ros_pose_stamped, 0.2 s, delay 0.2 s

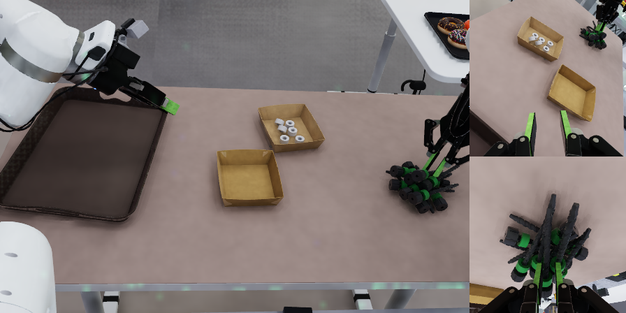R 413 -322 65, -31 39 -87, -78 -63 0, 20. L 504 240 144, 7 -80 -60, -78 -42 47, 35. Camera -256 197 709, 73 -10 -67, -7 -99 8
right_pose: {position: {x: 0.4135, y: -0.3219, z: 0.0648}, orientation: {x: -0.871, y: 0.418, z: 0.232, w: 0.113}}
right_gripper: {position: 0.0197}
left_pose: {position: {x: 0.5043, y: 0.2399, z: 0.1440}, orientation: {x: 0.813, y: -0.373, z: 0.220, w: 0.389}}
left_gripper: {position: 0.0353}

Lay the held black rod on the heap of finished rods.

right_pose: {position: {x: 0.4126, y: -0.3218, z: 0.1144}, orientation: {x: -0.871, y: 0.417, z: 0.233, w: 0.114}}
right_gripper: {position: 0.0188}
left_pose: {position: {x: 0.5043, y: 0.2399, z: 0.1441}, orientation: {x: 0.813, y: -0.374, z: 0.220, w: 0.389}}
left_gripper: {position: 0.0351}
